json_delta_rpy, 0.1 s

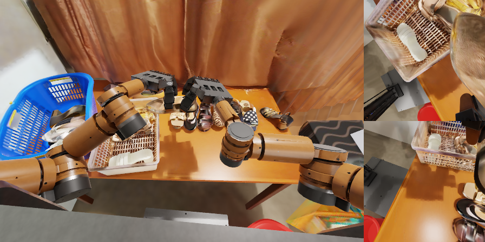R 606 22 299, -13 51 -85, -91 28 31, 100, tips -95 -62 159, -139 -166 150, -115 -188 148, -37 -90 43, -19 -109 35. L 621 111 284, -30 -18 -94, 90 27 -33, 42, tips -86 60 158, -114 135 142, -84 145 139, -37 90 43, -18 109 35. Base. Head 4 50. Camera 95 3 797, 64 6 -77, 8 -100 -1

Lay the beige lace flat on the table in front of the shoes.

{"right": {"position": {"x": 0.2, "y": 2.6, "z": -3.8}, "grip": 0.65}, "left": {"grip": 0.26}}
